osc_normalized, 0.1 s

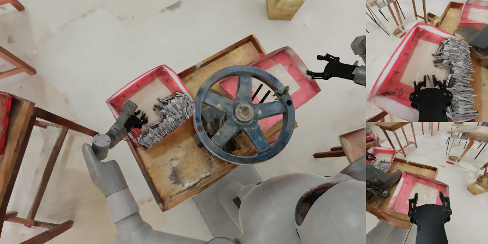R 360 -421 227, 74 32 -59, 40 -92 0, 71. L 557 251 54, 35 -66 -67, -88 -47 0, 21. Camera 273 201 1014, 17 -10 -98, -48 -88 0

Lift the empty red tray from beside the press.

[0.007, -0.051, -0.061, 0.042, 0.049, -0.025, -0.86, 0.005, -0.010, 0.050, -0.008, -0.039, 0.007, 0.41]
